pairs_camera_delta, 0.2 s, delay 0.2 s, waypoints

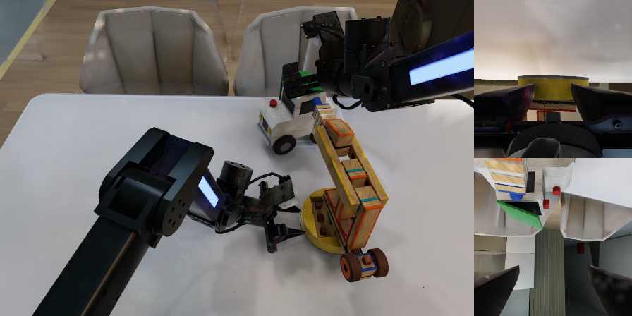R 137 -167 686, -30 -30 90, -94 26 -23, 79. L 133 139 775, 90 25 36, -6 -75 66, 51. Camera 702, 0 -64 -76

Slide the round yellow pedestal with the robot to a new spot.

R: position x=+0 y=+0 z=+0 rotation rx=+0.0 ry=+0.0 rz=+0.1 grip=-1 | L: position x=+35 y=-9 z=+2 rotation rx=+1.0 ry=+0.1 rz=+0.0 grip=+1
